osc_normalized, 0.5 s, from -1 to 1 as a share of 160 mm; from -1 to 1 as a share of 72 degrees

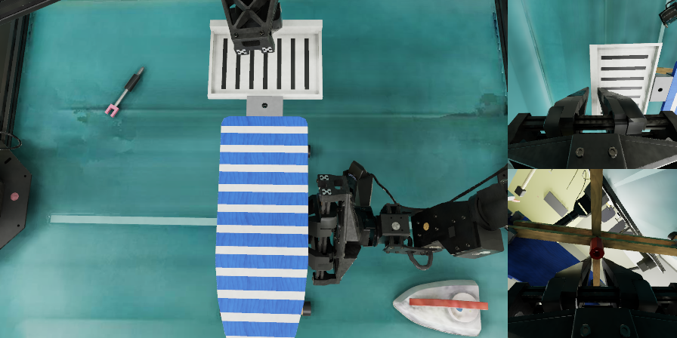R -66 -7 144, 1 100 0, -66 0 -75, 11. L 198 -3 213, 0 -20 -98, -100 2 -1, 10. Camera -164 5 799, 27 1 -96, 0 -100 -1

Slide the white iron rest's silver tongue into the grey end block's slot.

[-0.005, 0.002, 0.004, 0.000, 0.002, -0.001, -0.13, 0.006, -0.002, 0.004, -0.004, 0.002, 0.004, 0.02]
